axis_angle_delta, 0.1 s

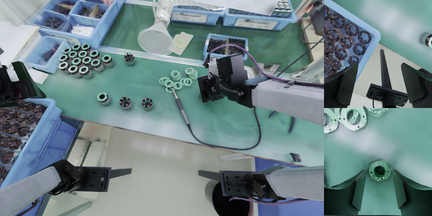R 347 -180 33, 56 19 -80, 33 -94 1, 53. L 238 445 181, 46 17 -87, 34 -94 0, 84. Camera 52 1 556, 39 3 -92, 3 -100 -2

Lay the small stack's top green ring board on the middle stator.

right position: 0.1 0.0 -0.2; rotation: 0.16 -0.96 0.21 0.8; gripper: 5.3
left position: 0.0 0.0 0.0; gripper: 8.5
